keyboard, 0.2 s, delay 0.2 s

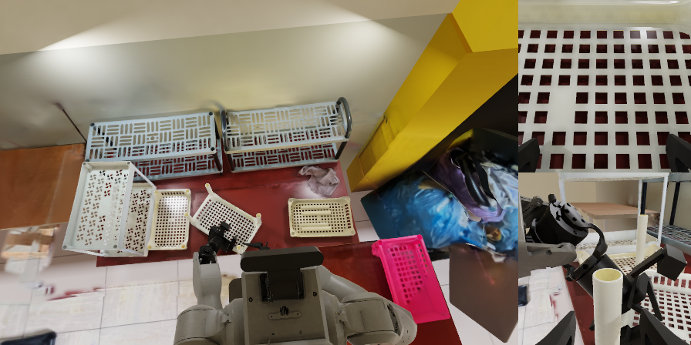R -76 1272 180, -97 -4 25, 25 1 97, 42. L -165 1399 279, 36 71 60, 86 0 -51, 87. Camera 1431, -1 92 39, 100 1 0

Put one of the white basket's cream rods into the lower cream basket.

R> a4 w1 z2 L> a2 f3 w1
